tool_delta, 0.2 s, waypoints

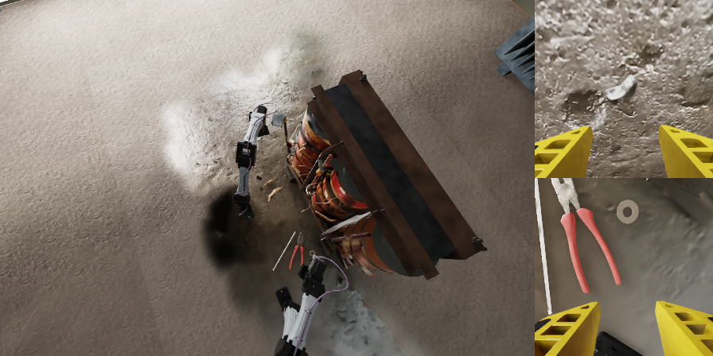R 223 1270 -112, 9 98 18, 89 0 -45, 47. L -34 1326 693, 3 100 9, 95 -6 31, 55. Camera 1395, 1 96 29, 100 -1 0

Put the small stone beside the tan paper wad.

R500500500500500500501 L501500506501499498501
